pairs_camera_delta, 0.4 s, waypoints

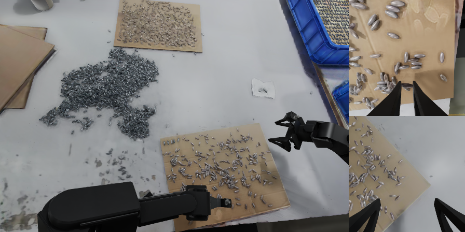R 388 61 789, -60 0 80, 51 -77 38, 79. L 70 302 719, 0 37 93, -2 93 -37, 17. Camera 820, 10 -40 -91

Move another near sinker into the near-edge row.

R: position x=+0 y=+0 z=+0 rotation rx=+0.1 ry=+0.1 rz=+0.0 grip=+1 | L: position x=+57 y=+29 z=-10 rotation rx=-1.7 ry=+1.8 rz=+0.8 grip=-14
